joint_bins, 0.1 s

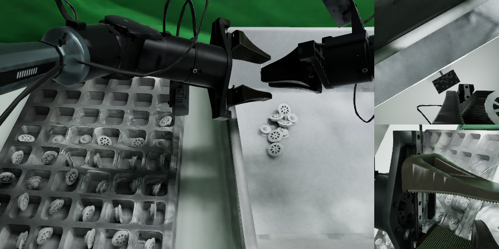R joints 6 103 -74 71 56 -49, 415 -89 186, 31 81 -51, 41 -59 -69, 19. L joints -27 118 -89 -82 43 -43, 418 -72 180, 23 -89 -39, 87 1 49, 53. Camera 29 33 509, 66 1 -75, 2 -100 1

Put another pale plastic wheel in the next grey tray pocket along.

128 128 128 128 128 128 12 128 128 128 128 128 128 139
